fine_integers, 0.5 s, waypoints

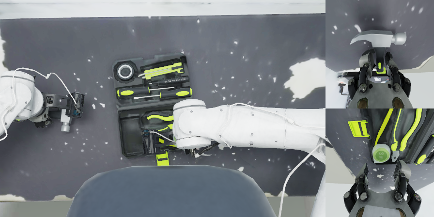R 285 -82 77, 0 0 -100, 100 9 0, 76. L 368 319 67, 0 0 -100, -100 9 0, 29. Camera 183 -12 1067, 19 -1 -98, -4 -100 0
28549,-8209,7706,-21148,-23155,-17,7591,36763,31892,6688,21179,-23169,22,2935

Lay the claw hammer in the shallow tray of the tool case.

28633,-8201,9265,-21138,-23222,-53,7646,36759,31769,6791,21132,-23201,78,0
